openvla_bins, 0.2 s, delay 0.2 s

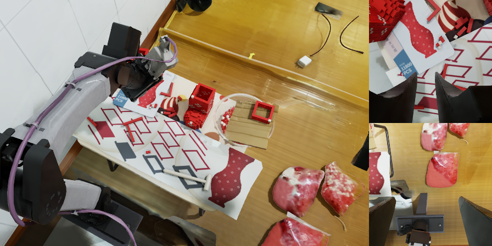R 355 82 510, 22 -1 97, 89 42 -20, 87. L -121 -95 789, 30 -4 95, 56 82 -14, 24. Camera 800, 1 -45 -89

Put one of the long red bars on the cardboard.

128 128 128 128 128 128 255 124 136 136 120 128 131 67
